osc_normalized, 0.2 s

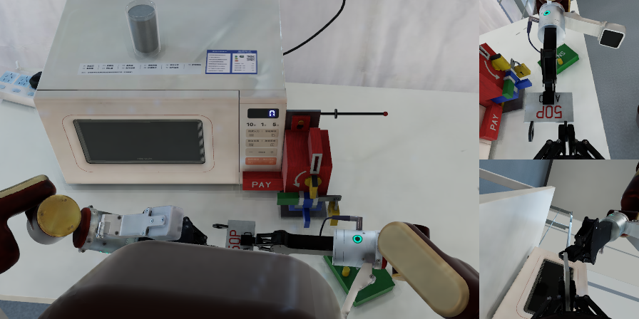R 437 5 128, 6 99 -11, -33 12 94, 5. L 413 56 124, 17 -84 -52, -94 2 -34, 4. Camera -46 -22 939, 63 5 -78, 8 -100 0

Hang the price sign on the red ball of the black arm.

[-0.002, 0.001, 0.003, 0.000, 0.000, 0.000, 1.00, 0.001, 0.006, -0.002, 0.005, 0.001, 0.000, 0.47]
